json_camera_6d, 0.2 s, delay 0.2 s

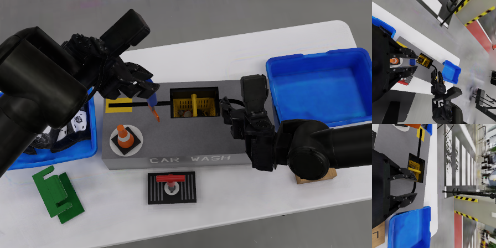R 127 -59 1007, -11 -42 90, 99 -14 5, 42. L -78 -87 837, 47 4 88, 52 79 -31, 24. Camera 1118, 0 -36 -93
{"right": {"position": [0.127, -0.059, 1.007], "rotation": [-0.101, -0.896, -0.432, 0.989, -0.137, 0.052], "gripper": 0.042}, "left": {"position": [-0.078, -0.087, 0.837], "rotation": [0.710, -0.608, -0.355, 0.523, 0.793, -0.312], "gripper": 0.024}}

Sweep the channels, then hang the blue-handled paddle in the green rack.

{"right": {"position": [0.084, -0.056, 1.030], "rotation": [-0.075, -0.906, -0.417, 0.995, -0.097, 0.033], "gripper": 0.043}, "left": {"position": [-0.105, -0.068, 0.799], "rotation": [0.656, -0.676, -0.335, 0.614, 0.736, -0.285], "gripper": 0.000}}
